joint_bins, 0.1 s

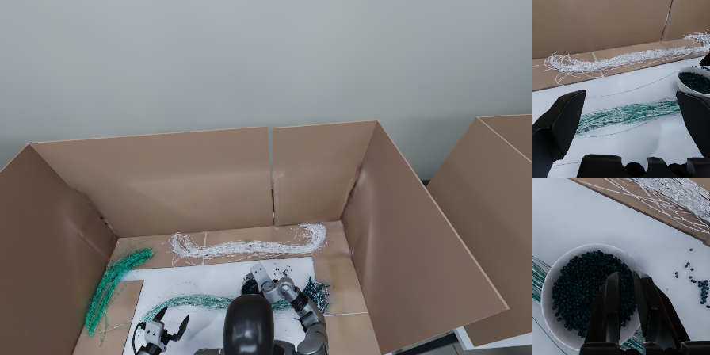R joints -53 -17 26 -11 91 74 -62, 294 7 84, 55 31 -78, 50 -87 0, 12. L joints 11 19 78 -40 -23 49 -82, 156 288 179, 91 -33 -26, -33 -94 4, 82. Camera -67 -36 1089, 68 0 -73, -2 -100 -2

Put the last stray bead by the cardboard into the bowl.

127 123 127 137 116 123 143 36 128 128 128 128 128 128 128 255
